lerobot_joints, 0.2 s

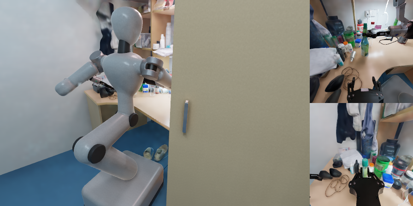R joints 61 3 -87 -81 60 2 -23, 458 294 403, 55 83 -9, 83 -55 2, 18. L joints 53 26 -56 -119 -24 24 -60, 261 412 313, 73 -36 -58, -44 -90 -1, 69. Camera -796 -711 769, 79 47 -39, 51 -86 0
{"right_j1.pos": 60.6, "right_j2.pos": 3.5, "right_j3.pos": -86.8, "right_j4.pos": -81.1, "right_j5.pos": 60.1, "right_j6.pos": 1.8, "right_j7.pos": -22.6, "right_grip.pos": 26, "left_j1.pos": 53.0, "left_j2.pos": 25.7, "left_j3.pos": -56.1, "left_j4.pos": -119.4, "left_j5.pos": -24.4, "left_j6.pos": 23.7, "left_j7.pos": -59.6, "left_grip.pos": 100}

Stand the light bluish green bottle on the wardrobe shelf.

{"right_j1.pos": 60.1, "right_j2.pos": 4.0, "right_j3.pos": -86.4, "right_j4.pos": -81.9, "right_j5.pos": 60.2, "right_j6.pos": 1.7, "right_j7.pos": -22.6, "right_grip.pos": 0, "left_j1.pos": 53.0, "left_j2.pos": 25.7, "left_j3.pos": -56.1, "left_j4.pos": -119.4, "left_j5.pos": -24.4, "left_j6.pos": 23.7, "left_j7.pos": -59.6, "left_grip.pos": 100}
